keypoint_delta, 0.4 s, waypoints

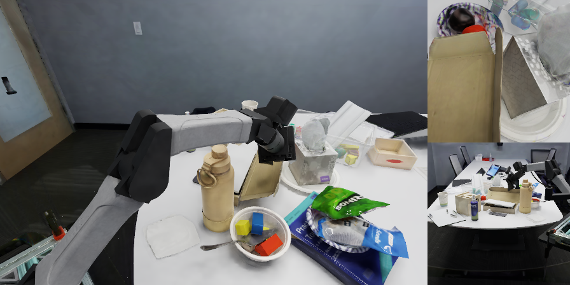R 197 406 530, 44 64 63, 90 -30 -33, 54. Camera 549, -2 53 85, 100 3 0

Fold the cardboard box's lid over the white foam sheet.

R496511497500501498492509499
